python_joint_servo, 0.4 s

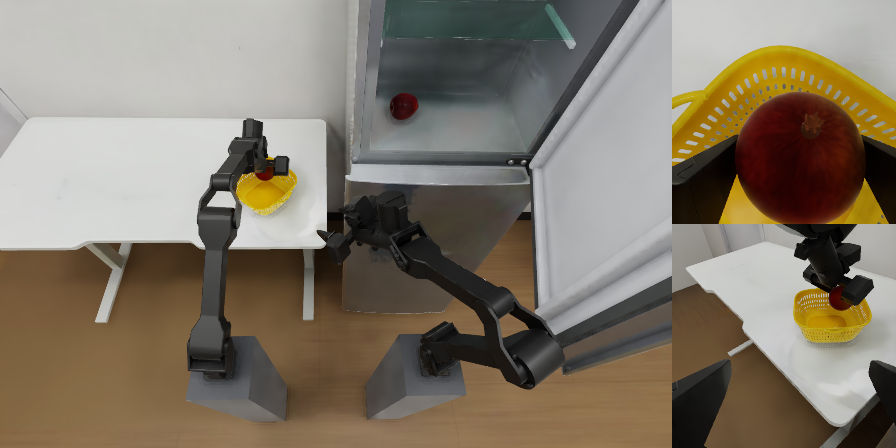R joints 29 70 36 8 -25 -4, 288 -11 278, 52 76 -39, 79 -60 -11, 86. L joints -4 150 126 -35 0 0, 618 211 92, 51 -4 -86, -7 -100 0, 66. Camera -161 8 964, 54 -3 -84, -2 -100 3
right.servo_j([0.498, 1.217, 0.632, 0.135, -0.430, -0.072])
right.gripper.move(0.086)
left.servo_j([-0.065, 2.622, 2.207, -0.618, 0.008, 0.002])
left.gripper.move(0.066)

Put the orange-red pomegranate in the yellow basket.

left.servo_j([-0.064, 2.680, 2.227, -0.603, 0.012, 0.002])
left.gripper.move(0.059)
